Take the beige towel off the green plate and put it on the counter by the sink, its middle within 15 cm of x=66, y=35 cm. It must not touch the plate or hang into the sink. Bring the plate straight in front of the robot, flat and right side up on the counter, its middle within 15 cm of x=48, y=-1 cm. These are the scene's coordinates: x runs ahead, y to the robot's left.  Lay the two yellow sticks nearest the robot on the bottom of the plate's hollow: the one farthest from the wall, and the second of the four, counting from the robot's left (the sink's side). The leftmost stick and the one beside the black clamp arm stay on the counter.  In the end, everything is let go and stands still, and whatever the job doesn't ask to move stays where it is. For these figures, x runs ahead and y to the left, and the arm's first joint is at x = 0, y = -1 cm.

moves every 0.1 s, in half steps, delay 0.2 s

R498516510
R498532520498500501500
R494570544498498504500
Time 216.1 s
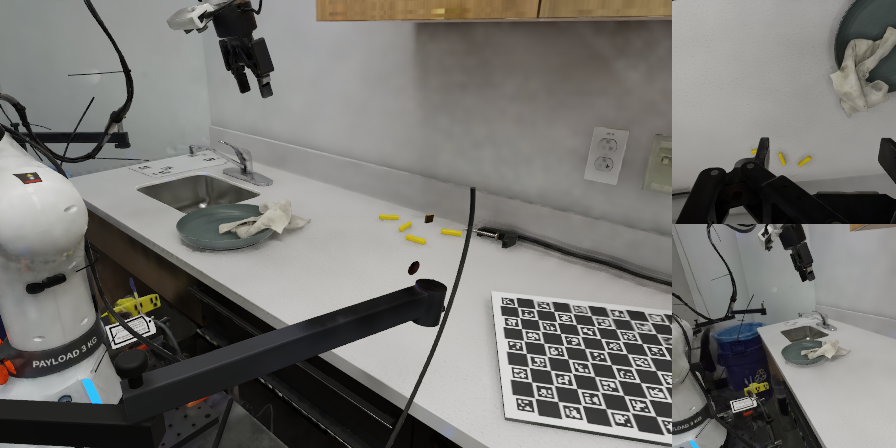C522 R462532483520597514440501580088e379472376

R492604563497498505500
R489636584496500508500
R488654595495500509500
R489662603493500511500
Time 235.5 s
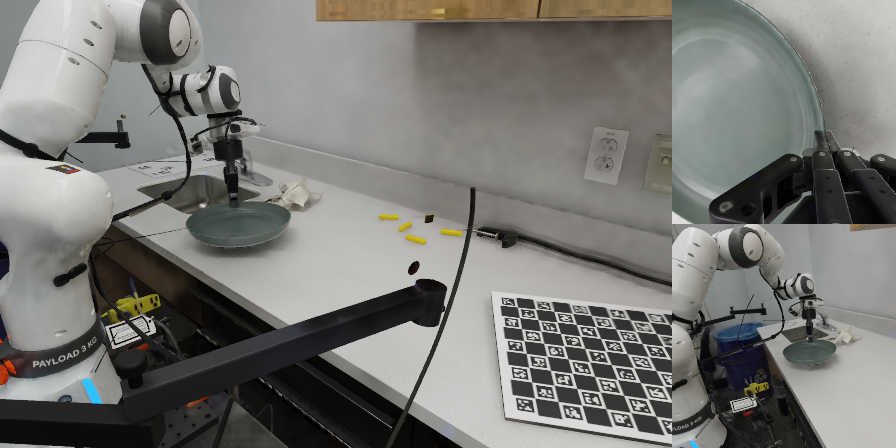C522 R435609537508594467473534590003e415497450

R641490366
R624488383502496496497
R609488397502496496497
R583494421502496496497
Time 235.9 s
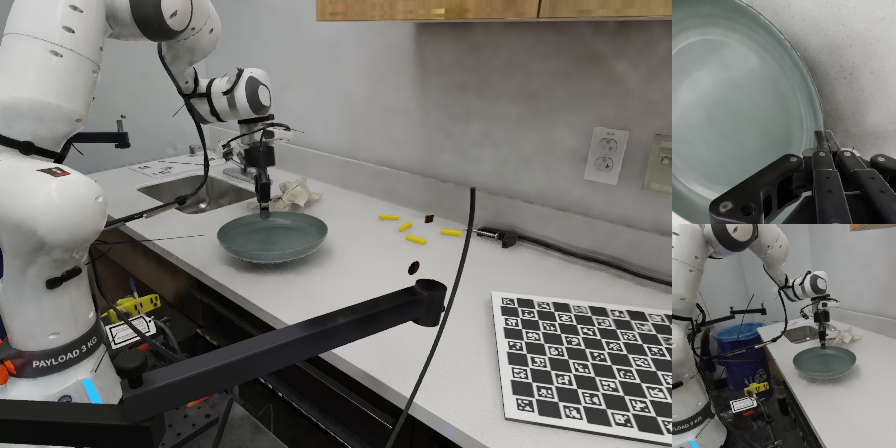C522 R460609516507594467474534590003e420489439

R564504442503494495497
R540514464502494493497
R525520480501494494497
R515518493501496494497
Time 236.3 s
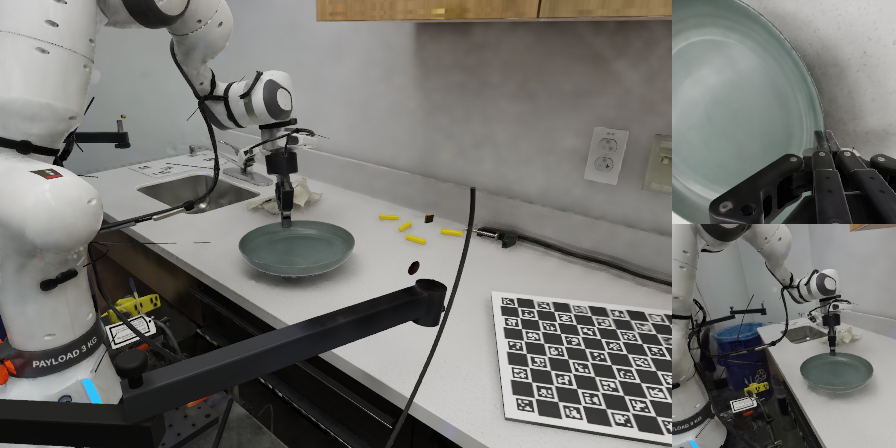C522 R471610505507594467474534590003e423486434

R513516500502496496497
R514514504502496496497
R515512506501496494497
R516510507501496494497
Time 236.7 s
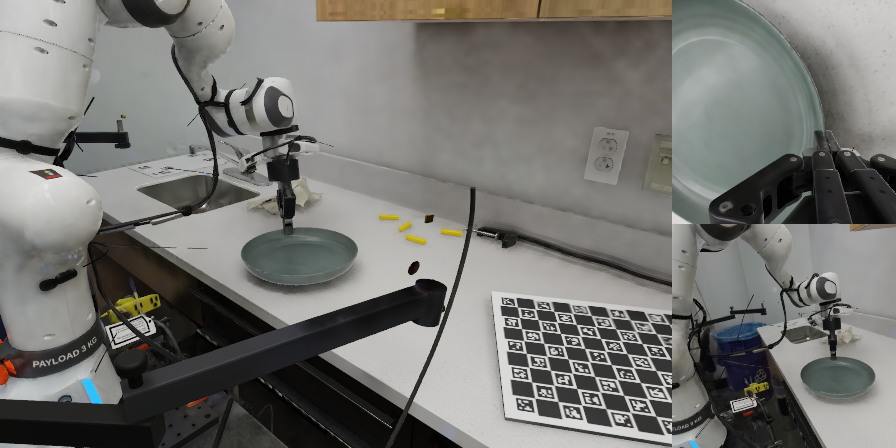C522 R471613503507594467473534590003e423485433

R518506509501496494497
R516504510
R516504510
R516502510
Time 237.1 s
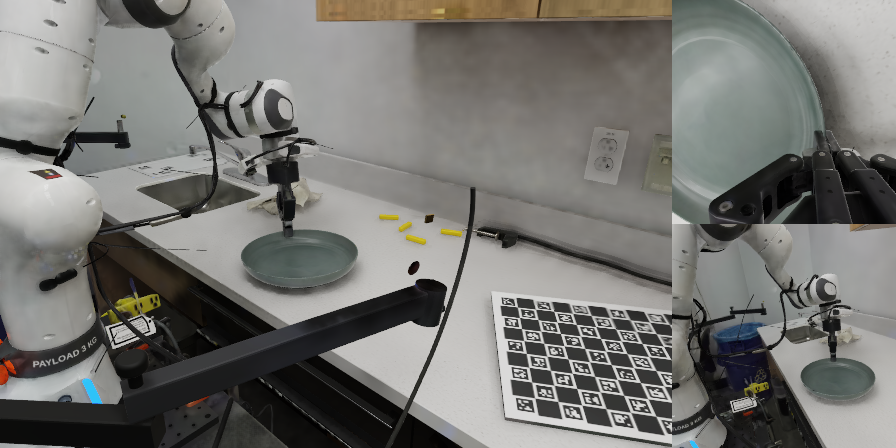C522 R471614503507594467473534590003e423486433

R514502507
R509502508
R505500506
R502500506
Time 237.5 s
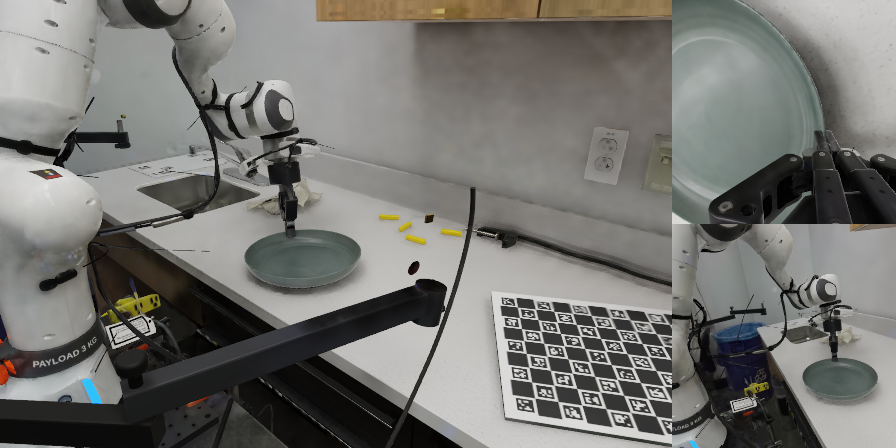C522 R473614503509594468472534590003e423486434

R501498507
R501498504
hold
hold
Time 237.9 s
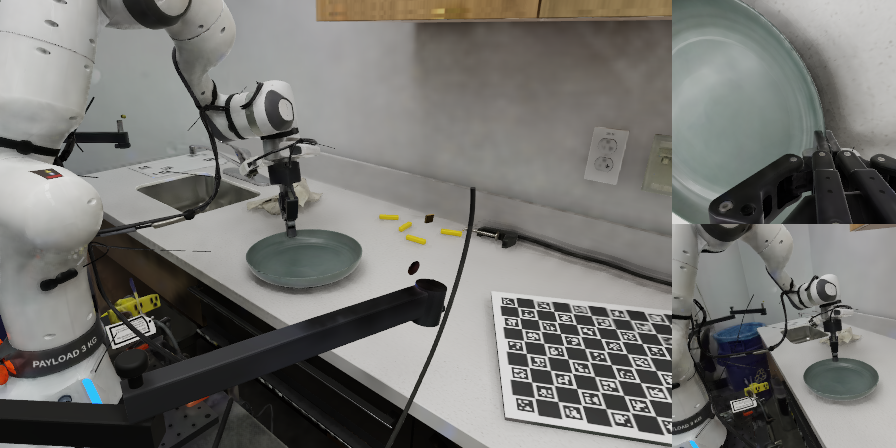C522 R473614504510594468472534590003e423486434

hold
hold
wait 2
R499498498500502500540
R497496500500502500540
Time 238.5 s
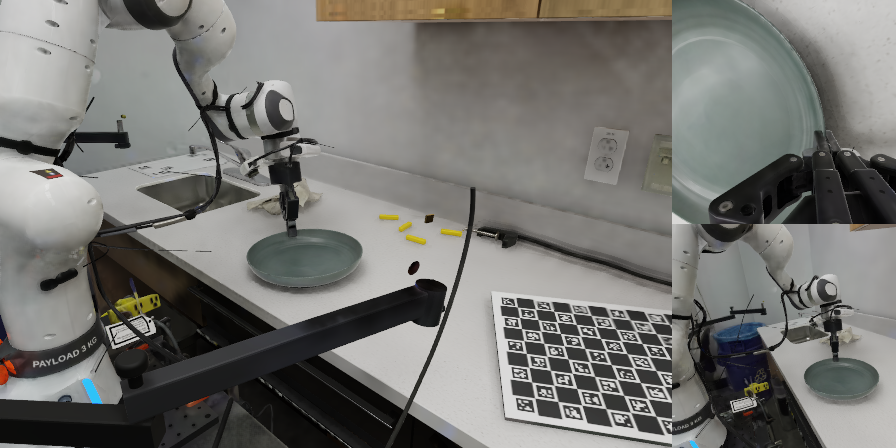C522 R473614504510594468472534590003e423486434

R497482505500500500540
R495468509498500501540
R508442522501496502540
R522420533504494502540
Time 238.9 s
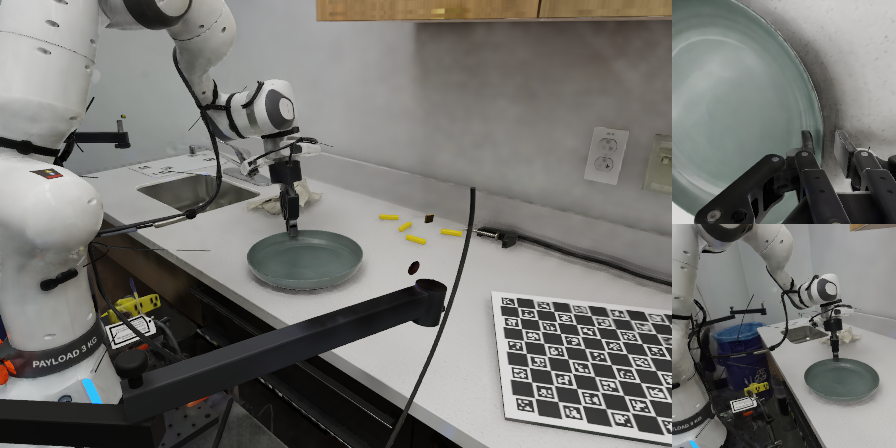C522 R474613505510594468473534590034e423486434

R570428544513480503540
R610444549519466505535
R646472545527454504526
R667496546534444503516
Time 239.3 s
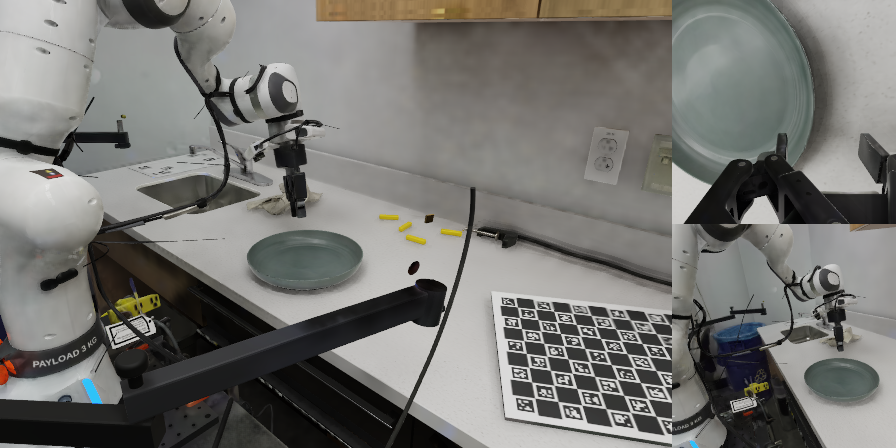C522 R481603512513595472468531590072e424486433

R676514550538438502507
R674522554539434504500
R667524562541436505500
R665524568539440507500
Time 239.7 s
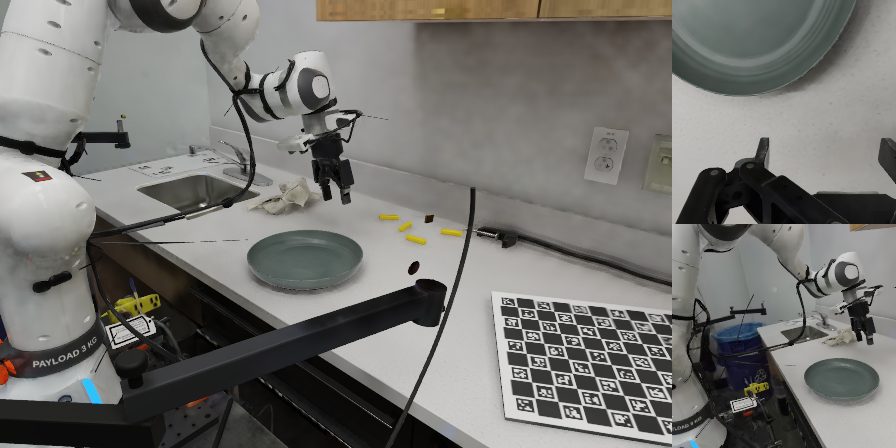C522 R504600516519598490447519583088e431488432

R655536569532450505500
R648550570528462503500
R620566564521474503500
R596576560515484503500
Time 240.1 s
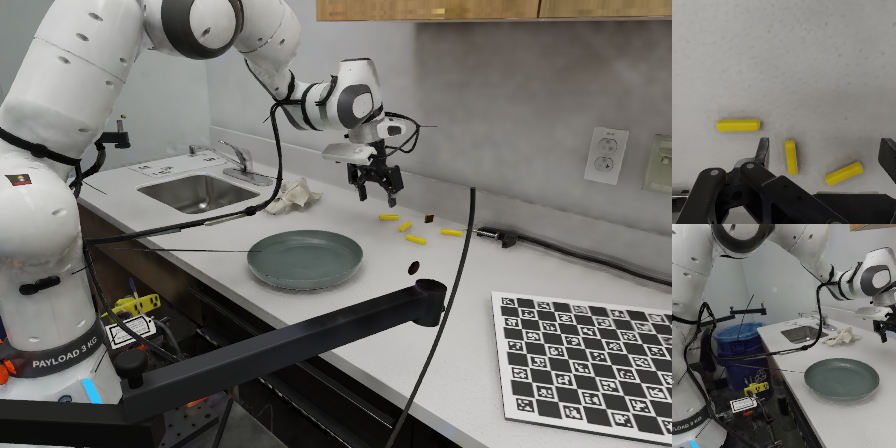C522 R528603521517598509426507567088e444497431

R569568552513490503500
R548554543511494504500
R530530533510496502500
R519510523508496504500
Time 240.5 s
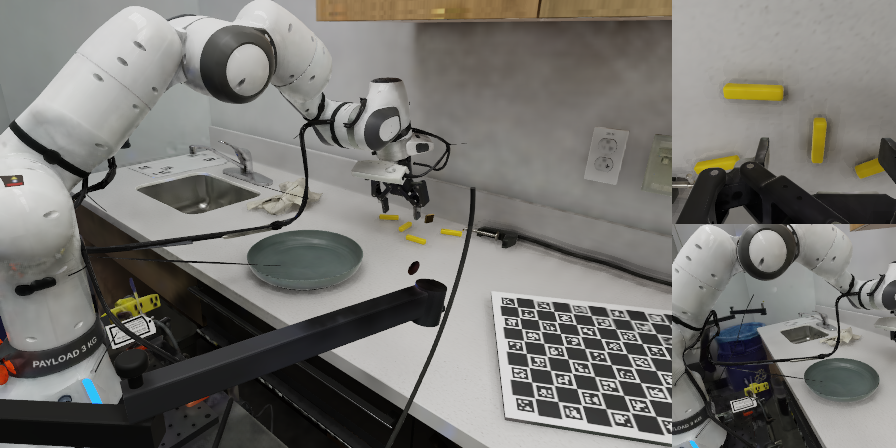C522 R542613526516598515421504562088e453510435

R510500518508496504500
R504496515507496505500
R500498510505496503500
R498500507505498503500
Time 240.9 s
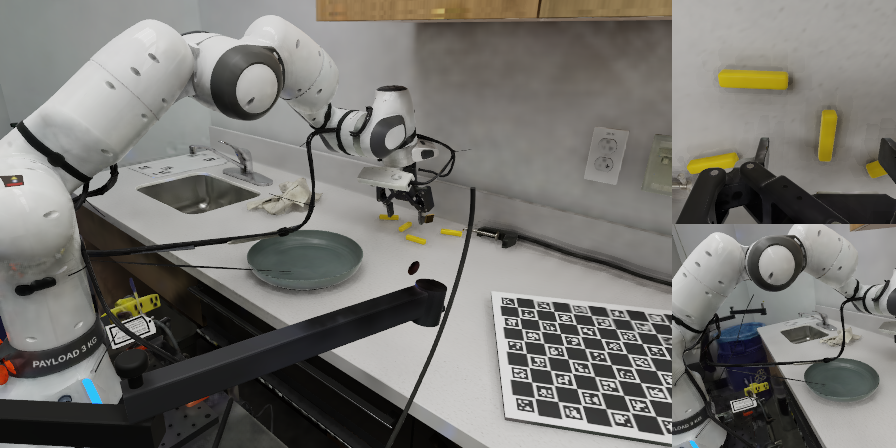C522 R545616529517597516421503561088e456516437

R500502503504498505500
R501502502
hold
hold
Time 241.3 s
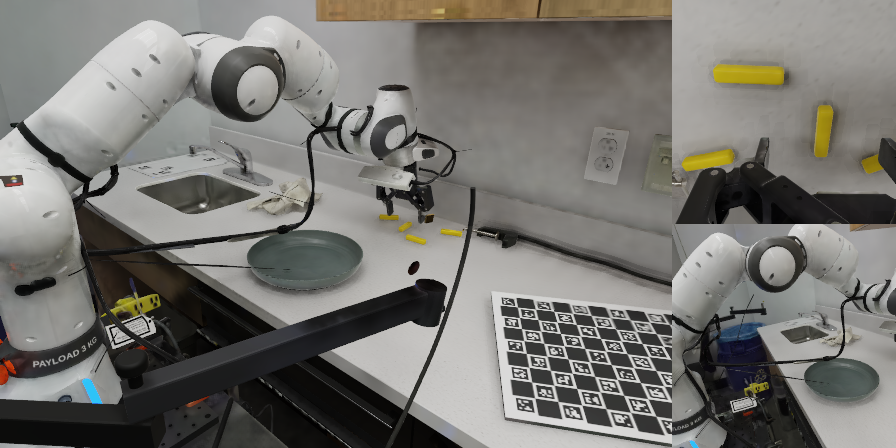C522 R545616530515597518421501561088e456516437

hold
hold
hold
hold
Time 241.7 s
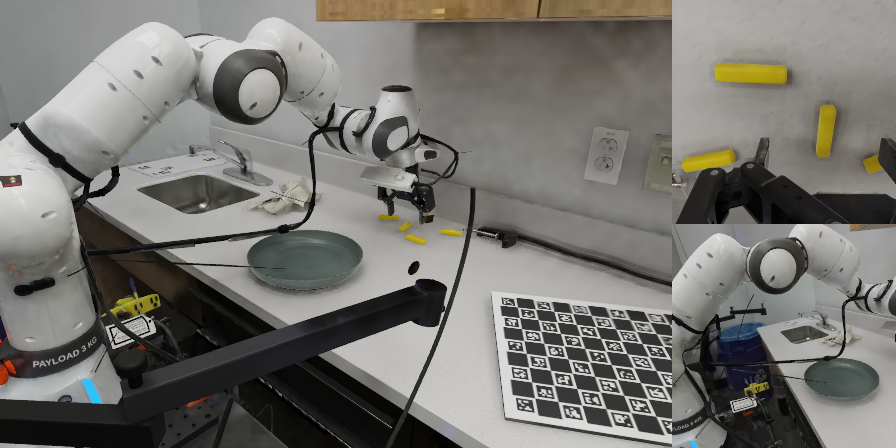C522 R545616530514597519420500560088e457517436

hold
hold
R497508500500500500460
R496516501500500500460
R497520503500500500460
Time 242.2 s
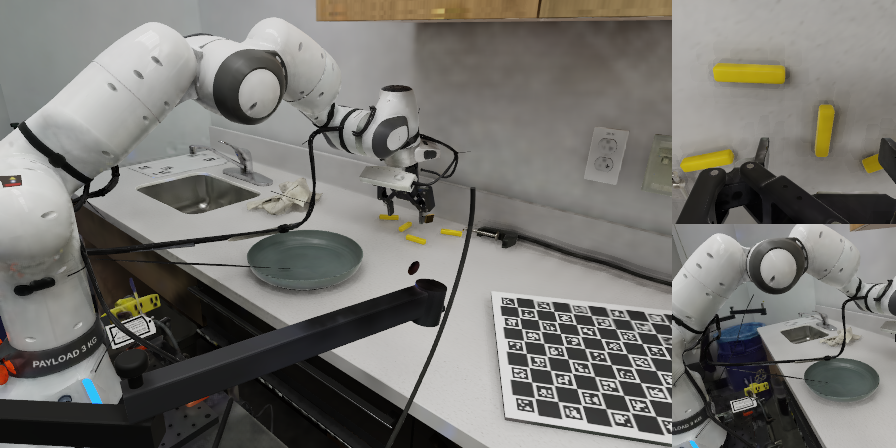C522 R545616530514597519420500560087e457517436

R495522504500500497460
R498516504500500497460
R499508506502500496460
R502502506502500496460
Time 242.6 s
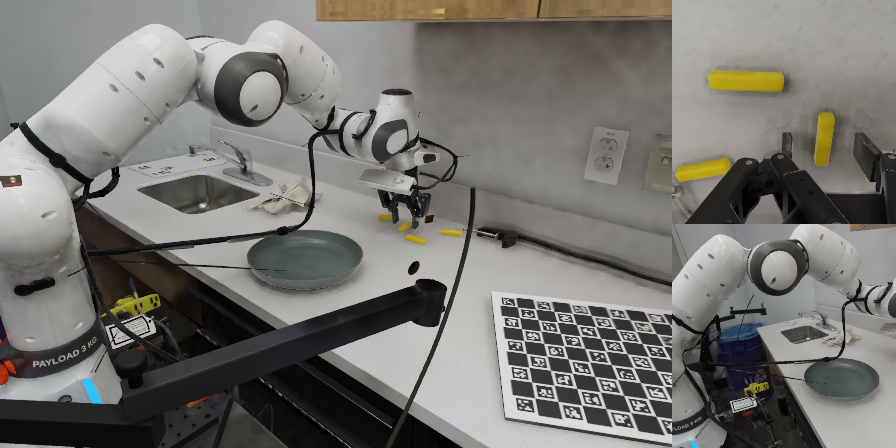C522 R544619530513597518420500560050e457517436

R504500505502500496465
R504500505502500496475
R504500505502500496485
R501486502502500496489
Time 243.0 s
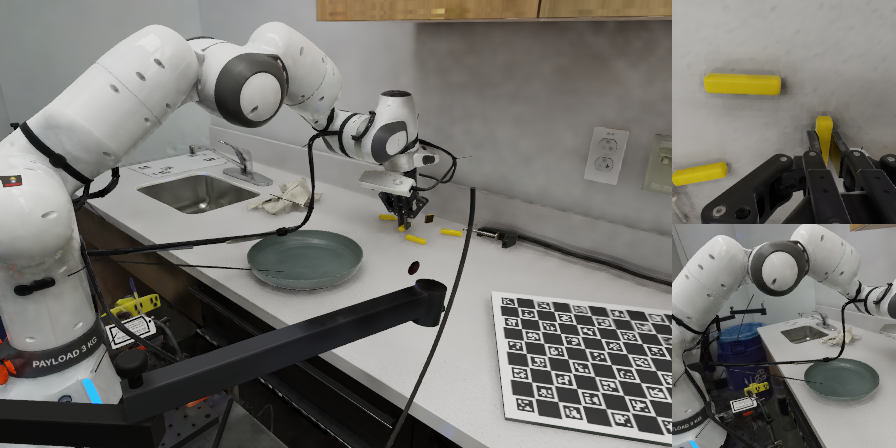C522 R544619530513597518420499560013e457518437

R497474497500500497489
R484446484499502498489
R471416474
R431406445
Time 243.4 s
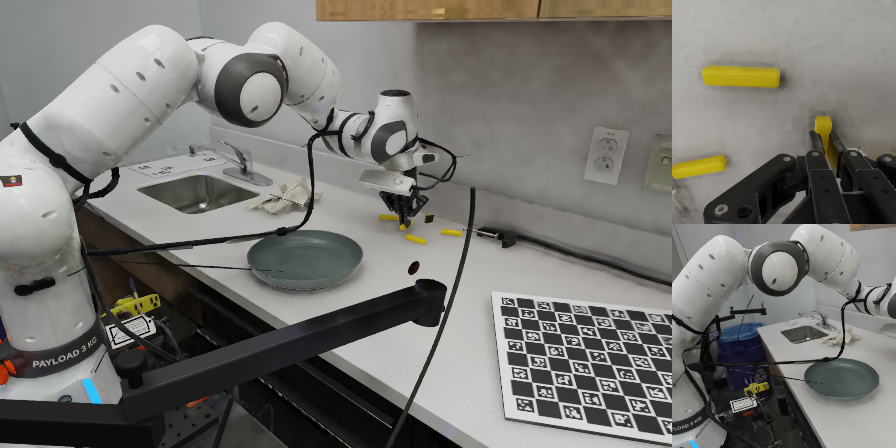C522 R545617531515597520420500560011e456516436

R389410415
R351436385
R327460363
R312478347
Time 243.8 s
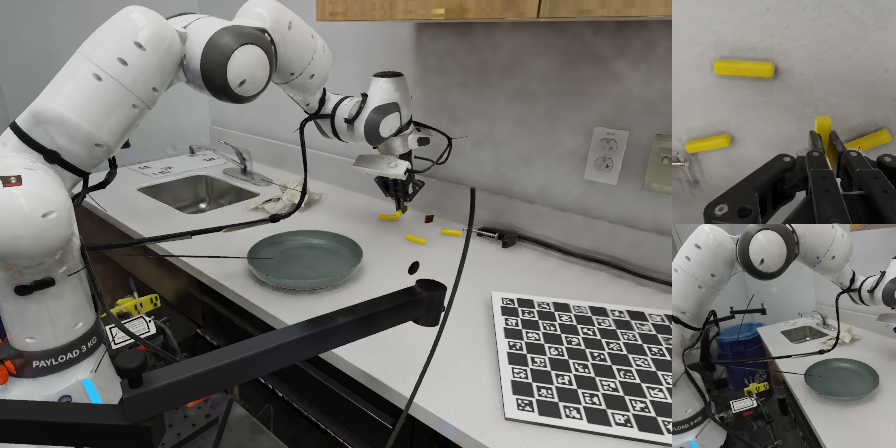C522 R537606528516597520419501559011e450504432

R305488339
R305490336
R310486338
R315488342
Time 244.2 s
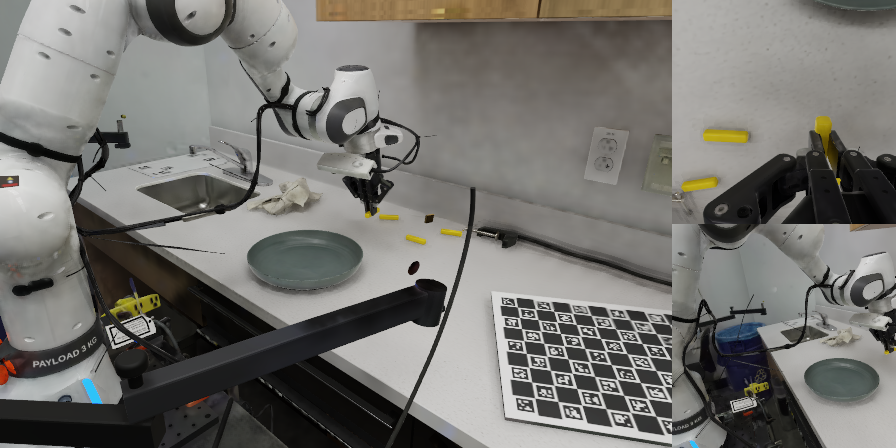C522 R515605512514597520419500559011e437487422

R319490343
R343508363
R367524376
R406536404
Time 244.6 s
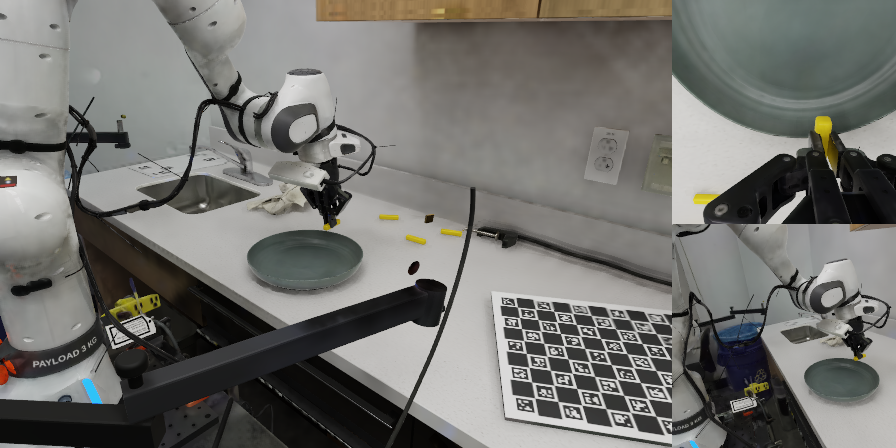C522 R494605497513597519420499560011e424476413

R435544427
R456538450
R472532466
R481524477
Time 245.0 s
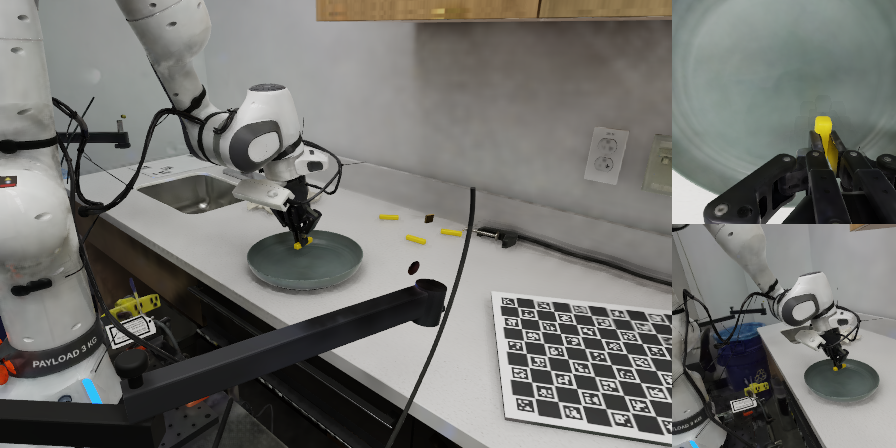C522 R480611485514597519420500560011e416473409

R484522484
R489518486
R490516488
R493510488
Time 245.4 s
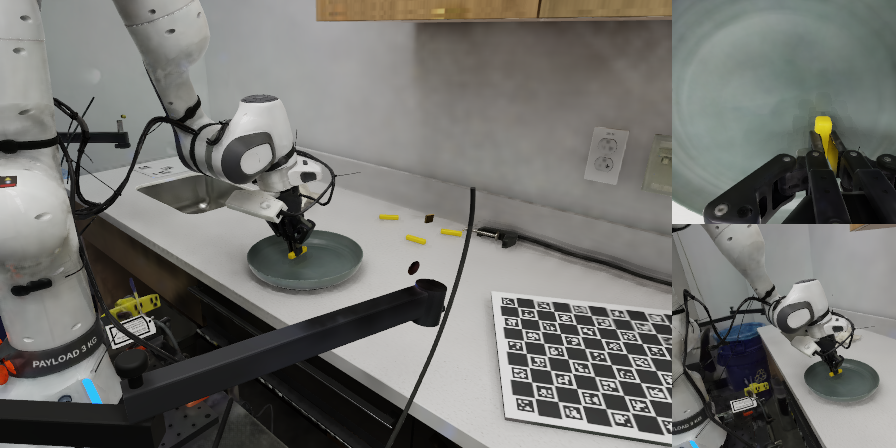C522 R477616483514597519420500560011e417473409

R494504487
R495502488
R497500487
R497500487
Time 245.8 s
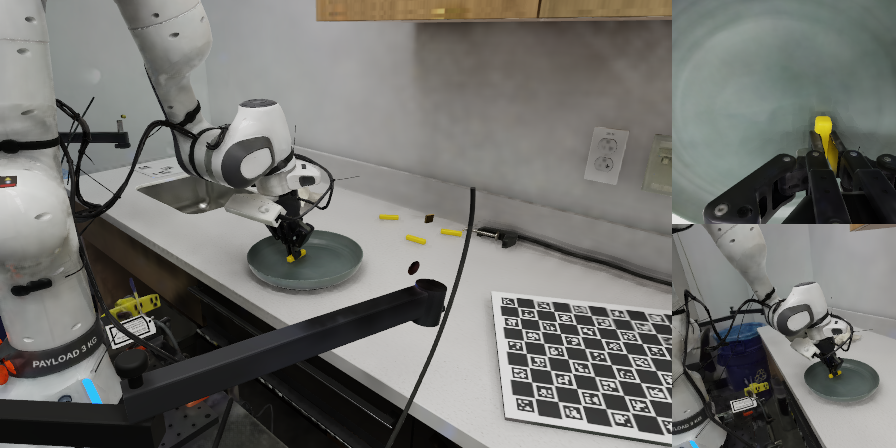C522 R477617483514597519420500560011e418473410

R497500487
R495498488
R495498491
R498496494
R498496494
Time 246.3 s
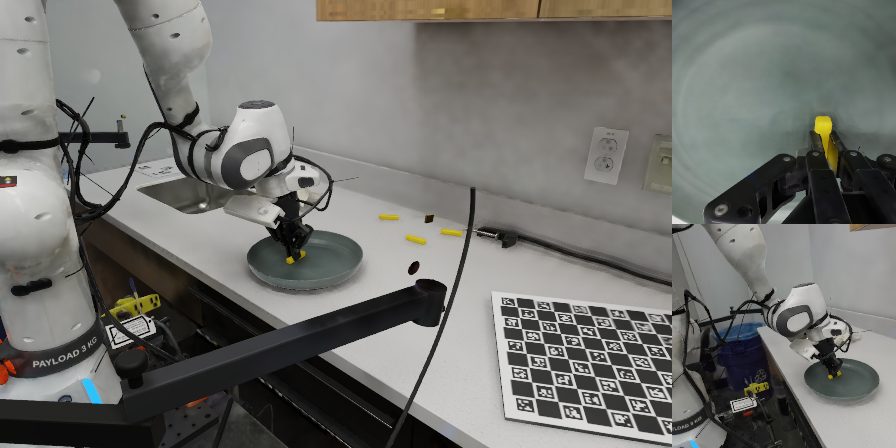C522 R477617482514597519420500561011e418473410

R498496494
R499496496
R500496497
R500496500
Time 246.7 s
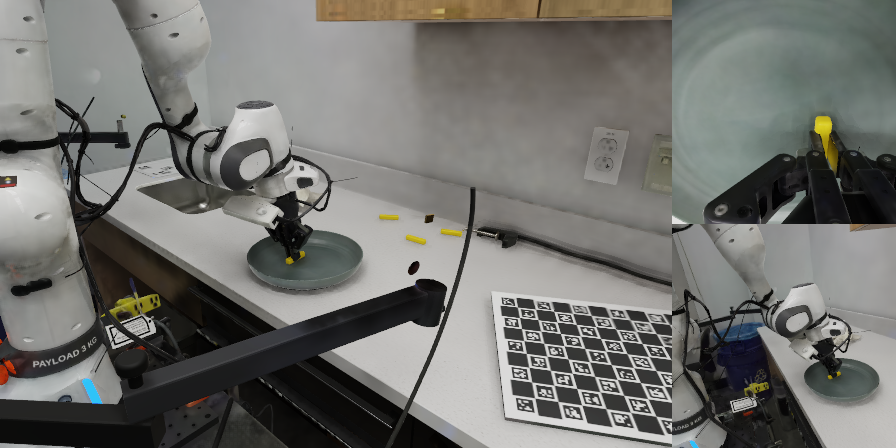C522 R476617481515597519421500561011e418473409

R501496502
hold
hold
hold
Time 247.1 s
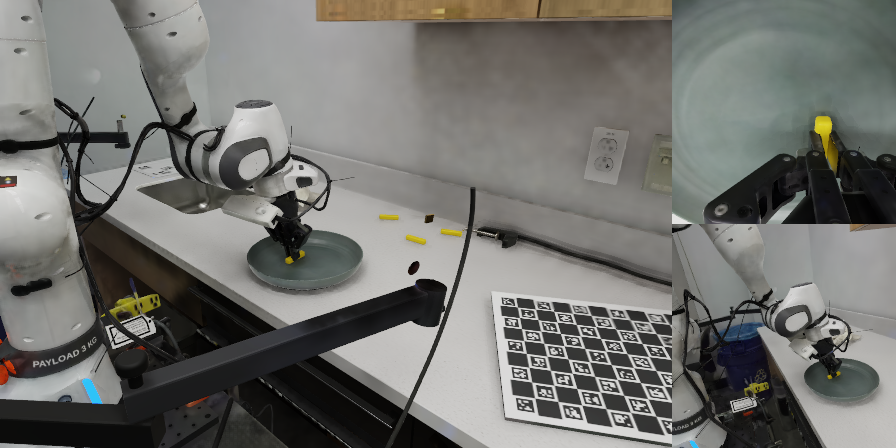C522 R476617481515597519421501561011e417473409

hold
R500500500500500500540
R500498500500500500540
R500482500500500500540
R500468500500500500540
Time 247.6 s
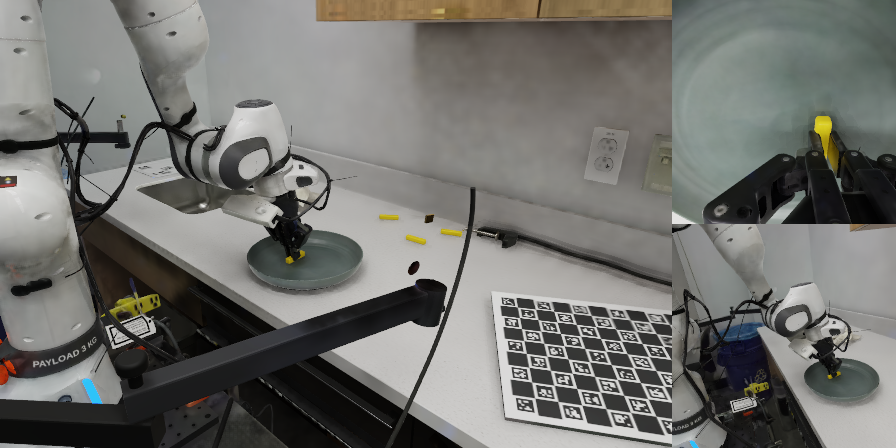C522 R476617481515597519421501561017e417473409

R509438505501504502540
R519412510500508503540
R560412528502532506538
R597424545502556509529
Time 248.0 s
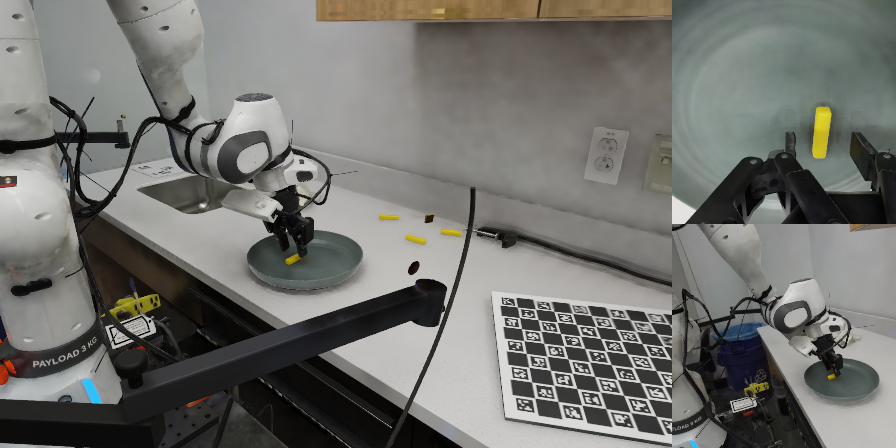C522 R477613481515597518422501563055e414472407

R617456554503576513519
R628490558503586516510
R628516561504590517500
R627532563505592519500
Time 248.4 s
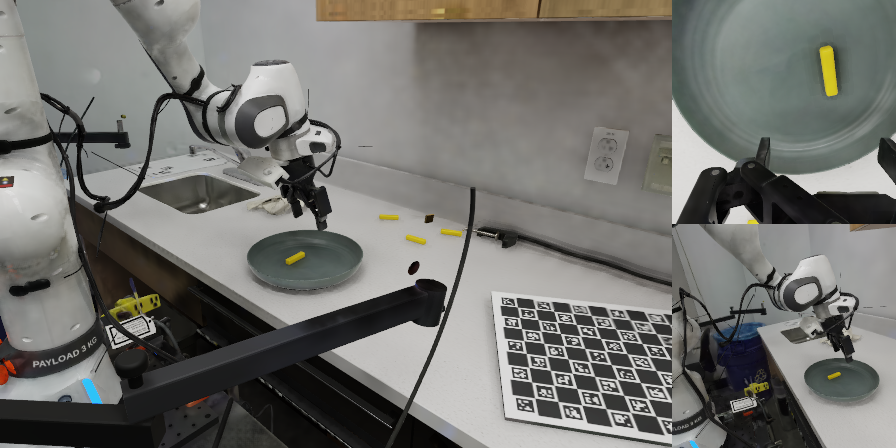C522 R488599485518597515442498582088e412471405

R624538566505592519500
R621536569504594520500
R621534571502592519500
R622532573502592519500
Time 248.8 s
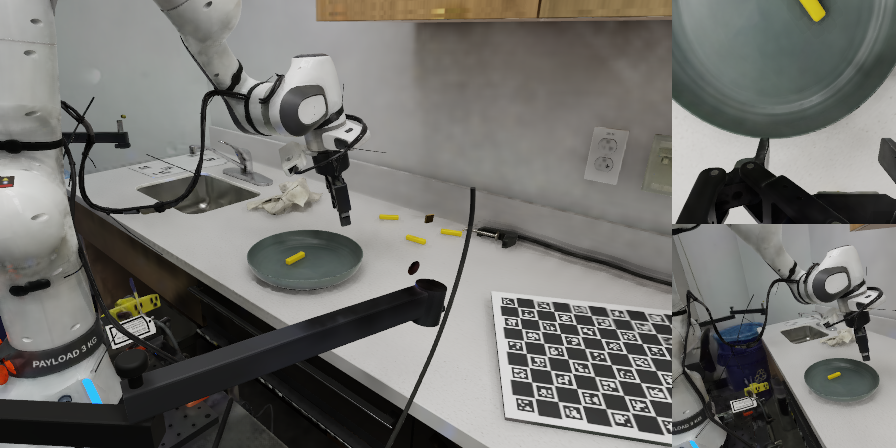C522 R505599490516598510487492599088e423476411

R632538575504592517500
R640544579504594517500
R640564582503578516500
R640584584503562516500
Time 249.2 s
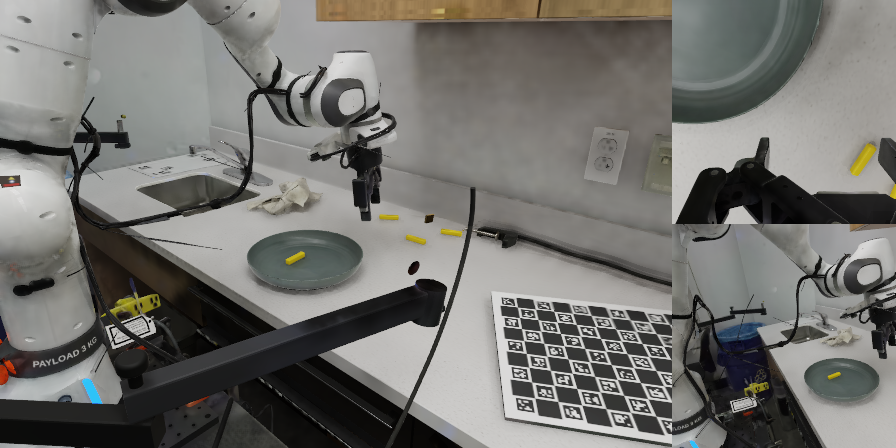C522 R522598496513599505535491593088e435484419

R617602580503538513500
R597612570502520509500
R571602558502510506500
R549588547502504506500
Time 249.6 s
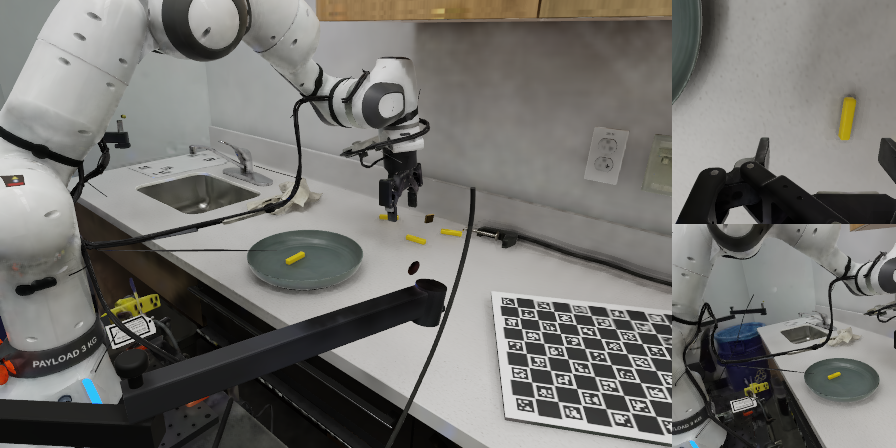C522 R540604503509600502561493579088e447497428

R529562538502502506500
R514544530502502506500
R505532525
R499530521
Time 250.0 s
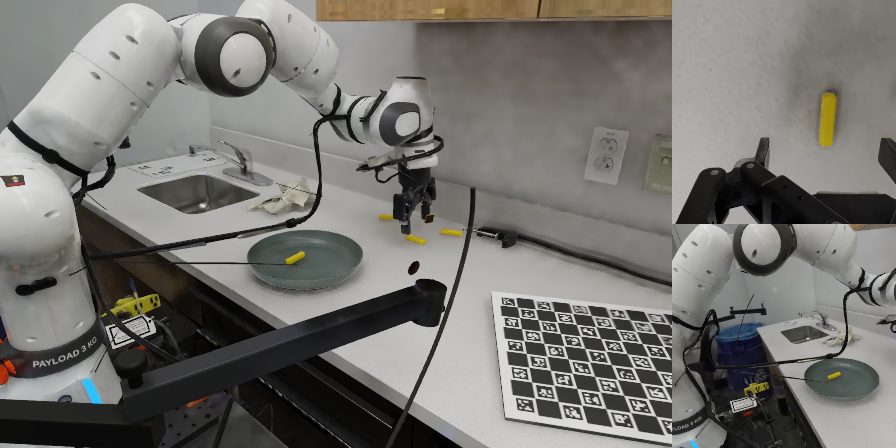C522 R548613507509600502563493577088e454508433

R497532518
R496534517
R497534513
R500524510
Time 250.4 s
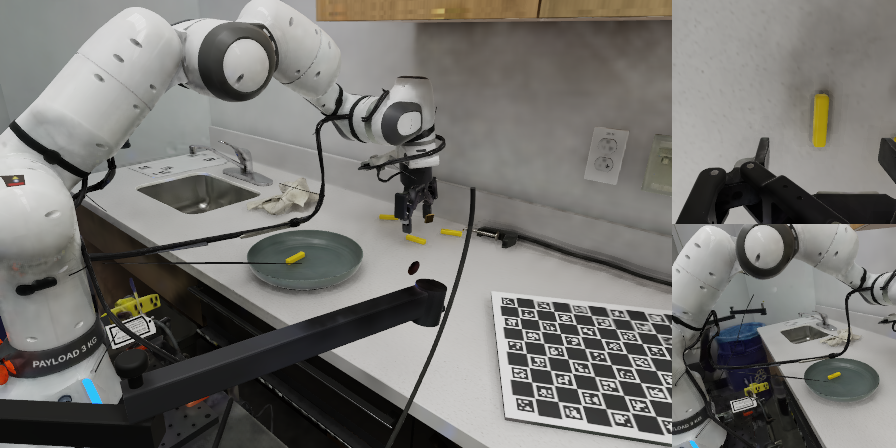C522 R548613509508600502564493576088e455511434

R504512505
hold
R502494499
R497492497
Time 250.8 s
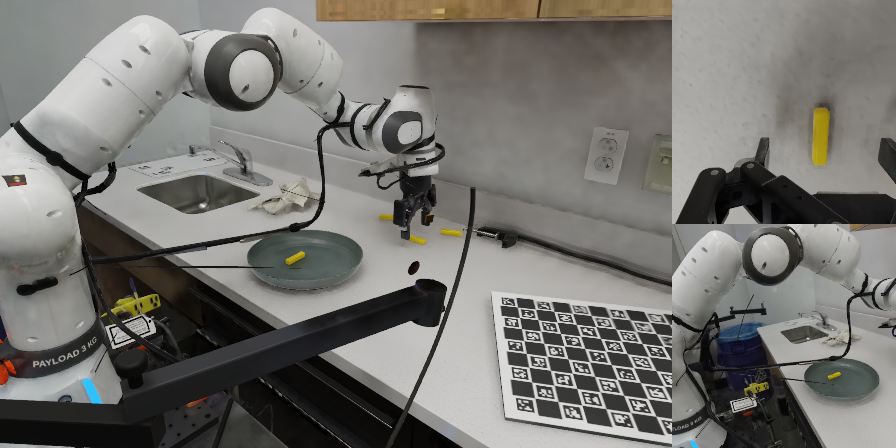C522 R548617510507600503565494576088e456514435

R496494495
R496496495
R496498495
R496498495
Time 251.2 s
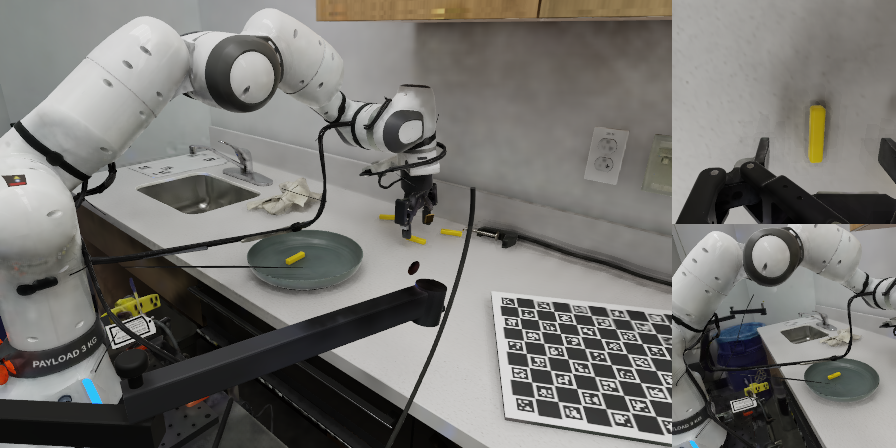C522 R548617511507600503564493576088e456514435

R496498495
R496496495
R496498495
R495498497
R495498497
R495498497
R495500497
R496500495
hold
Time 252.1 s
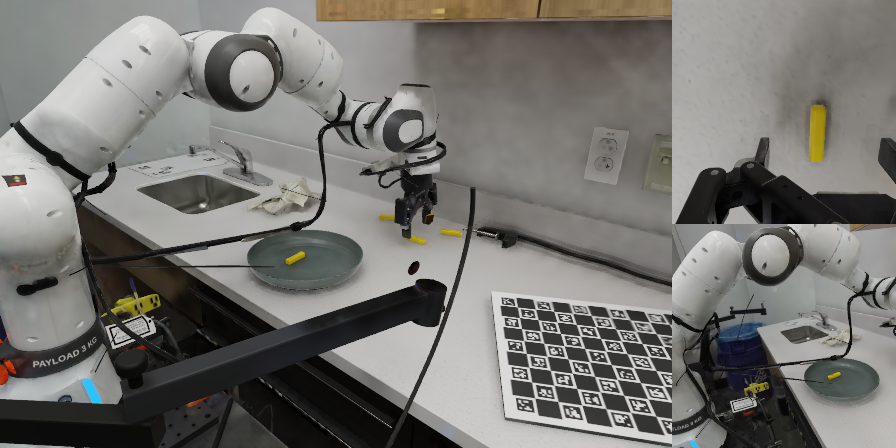C522 R548616510507600503564494577088e456514435

hold
hold
hold
R503500503
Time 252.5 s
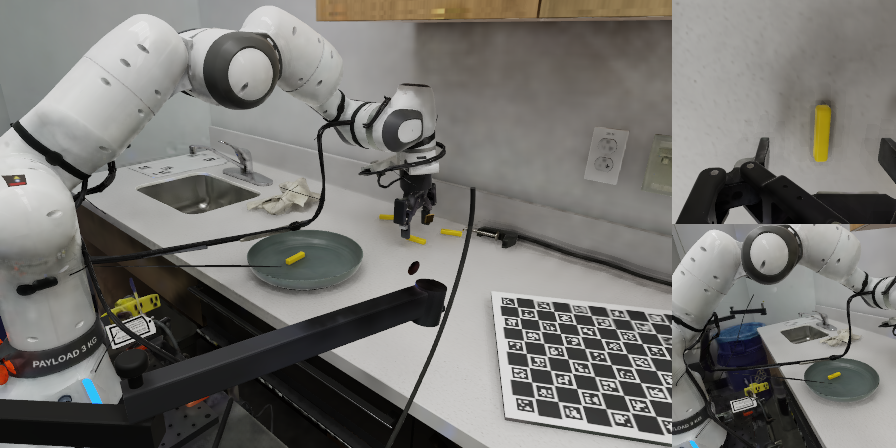C522 R547616510506600502564494577088e455513435

R501500504
R503508503502498499460
R503516503502498499460
R504520505502498499460
R504524505502500499460
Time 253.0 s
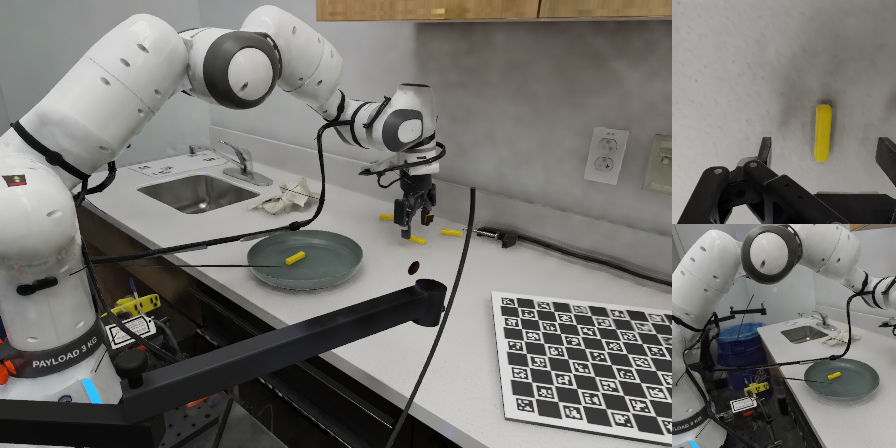C522 R547617509506600502564494577075e455513435

R505520506502500499460
R506516508502500499460
R509512508502500499460
R510510510503500497465
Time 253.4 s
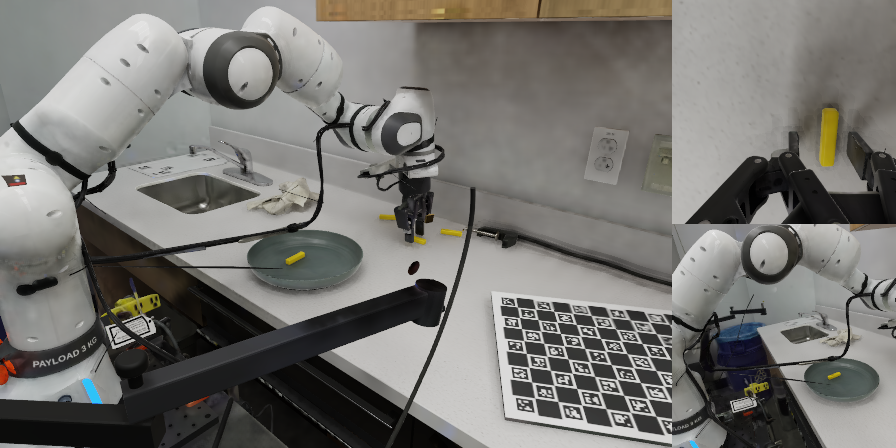C522 R547618509506600502564495577040e455513435

R510510510503500497475
R510510510502500499485
R505496506502500499490
R504482505502500499490
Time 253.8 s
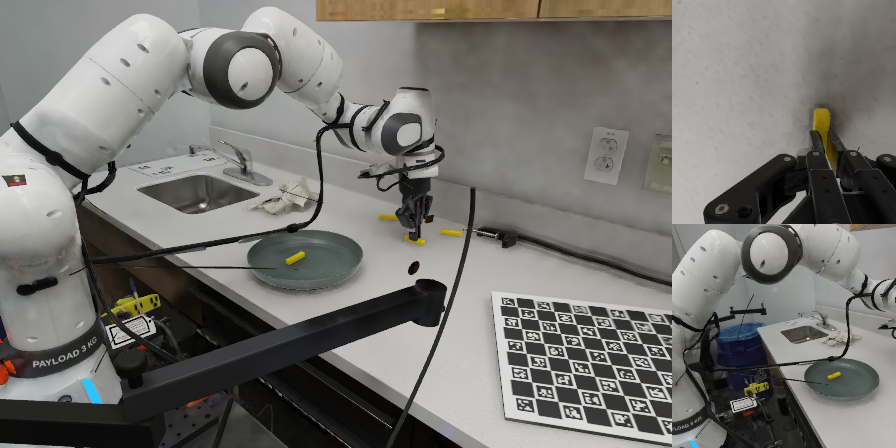C522 R547618509506600502564494577011e455513435

R490450498502500499490
R478420489
R435406463
R391406434
R349432404
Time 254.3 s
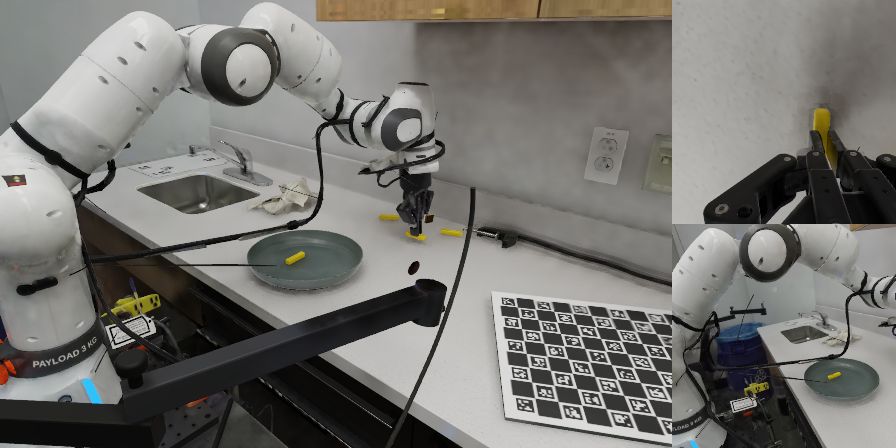C522 R547614510508600504564492577011e454510434

R322454388
R306472378
R299482373
R300486374
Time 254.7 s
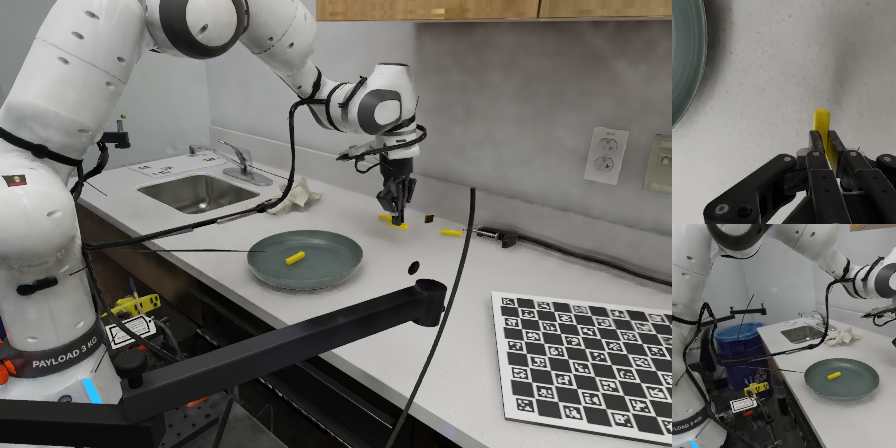C522 R532605500507600504563493578011e444493426

R305488376
R330502391
R356518407
R396530433
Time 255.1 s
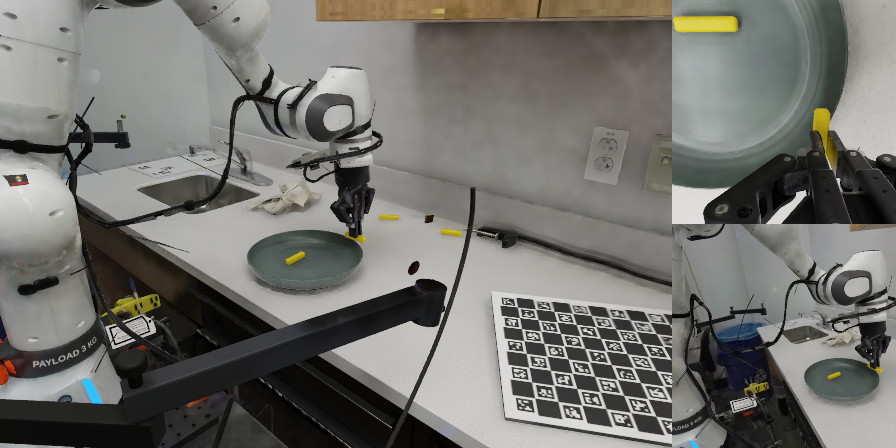C522 R507606484506600503562494578011e429479416

R428538456
R457534476
R473528489
R485520497
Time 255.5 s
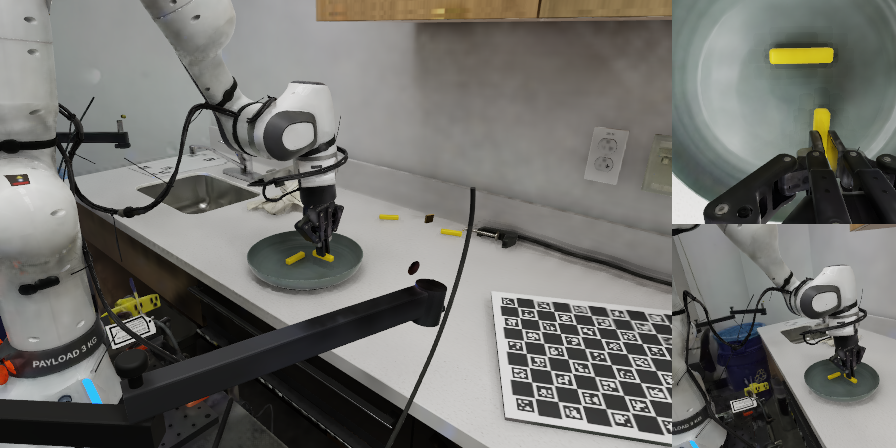C522 R492612474506600503563494578011e420474410

R491516502
R494512505
R498510507
R498506507
